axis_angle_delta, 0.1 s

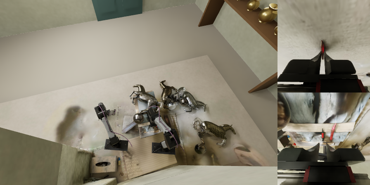R 198 -119 298, 11 4 -99, 34 -94 0, 24. L 353 460 14, 2 -14 -99, -98 -17 1, 10. Camera -163 3 1672, 47 3 -88, 7 -100 0

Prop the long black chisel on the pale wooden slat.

right position: 0.6 0.6 0.7; rotation: 0.44 -0.90 -0.01 1.2; gripper: 2.5
left position: -0.5 -0.3 -0.4; rotation: -0.25 0.97 -0.04 0.5; gripper: 0.0
